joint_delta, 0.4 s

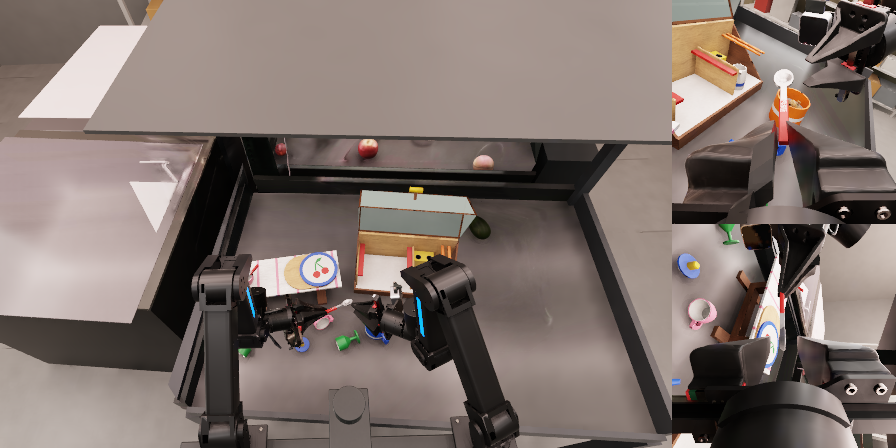R joints 22 142 29 91 -34 84, 313 -14 255, 49 80 -34, 28 22 93, 28. L joints -2 144 41 60 72 -156, 316 76 234, 20 -96 -21, -90 -26 34, 7. Camera -84 30 1219, 57 0 -82, -3 -100 -2

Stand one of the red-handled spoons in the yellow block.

R535510539470532512499 L500500500500500500493
